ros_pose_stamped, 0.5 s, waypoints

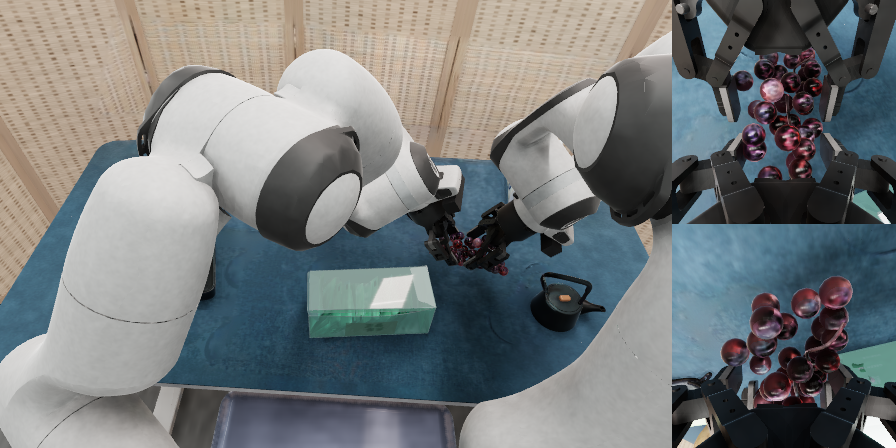R 470 -268 92, 10 46 -88, -97 23 1, 76. L 474 -231 90, -15 -58 -80, -97 23 1, 63. Camera -129 15 832, 66 0 -75, 4 -100 3
right_pose: {position: {x: 0.4701, y: -0.2676, z: 0.0918}, orientation: {x: -0.602, y: 0.760, z: 0.155, w: 0.190}}
right_gripper: {position: 0.0759}
left_pose: {position: {x: 0.4742, y: -0.2312, z: 0.0898}, orientation: {x: 0.590, y: -0.743, z: 0.192, w: 0.251}}
left_gripper: {position: 0.0633}

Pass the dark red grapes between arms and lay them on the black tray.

right_pose: {position: {x: 0.4700, y: -0.2676, z: 0.0926}, orientation: {x: -0.601, y: 0.760, z: 0.157, w: 0.192}}
right_gripper: {position: 0.0850}
left_pose: {position: {x: 0.4737, y: -0.2311, z: 0.0893}, orientation: {x: 0.590, y: -0.743, z: 0.192, w: 0.251}}
left_gripper: {position: 0.0634}
